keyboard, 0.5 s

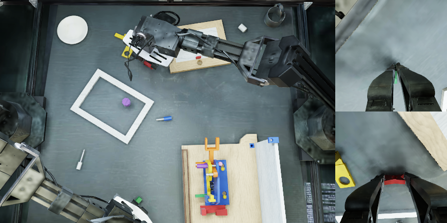R -59 845 330, 0 100 0, 84 0 -54, 30. L -100 842 -100, -21 96 19, -71 -29 65, 0. Camera 857, 0 98 20, 100 0 0

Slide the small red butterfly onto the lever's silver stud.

R> d14 r48 s43 i2 q15 l4 x6 L> x1
